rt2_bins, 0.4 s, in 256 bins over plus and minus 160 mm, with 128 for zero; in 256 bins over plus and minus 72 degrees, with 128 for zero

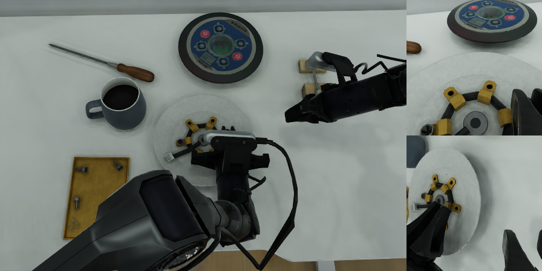R 389 -184 88, 16 64 -76, 27 -76 -59, 26. L 363 -47 71, 92 -3 -39, -7 -99 -7, 12. Camera 8 34 863, 41 -4 -91, -5 -100 2

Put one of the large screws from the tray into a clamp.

0 128 128 128 128 128 128 188 128 129 127 128 128 128 242
